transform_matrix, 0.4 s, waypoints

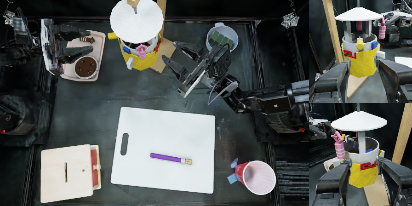R 135 -49 266, 64 77 -1, 77 -64 1, 40. L 177 177 250, 20 -98 4, -98 -20 -1, 39. Camera -117 2 721, 24 -2 -97, -1 -100 1
right matrix: 0.001 0.766 0.643 0.135 0.013 -0.643 0.765 -0.049 1.000 0.008 -0.010 0.266; gripper: 0.040
left matrix: -0.014 -0.980 0.197 0.177 0.040 -0.197 -0.979 0.177 0.999 -0.006 0.042 0.250; gripper: 0.039

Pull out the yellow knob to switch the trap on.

done
